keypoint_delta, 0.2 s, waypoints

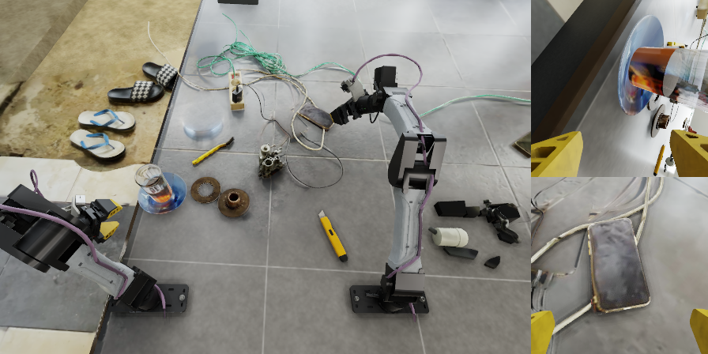R 283 752 761, -50 68 53, 73 1 68, 94. L -417 786 356, 55 57 61, 37 -82 44, 60. Camera 861, 1 85 53, 100 -2 0

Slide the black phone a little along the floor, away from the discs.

done
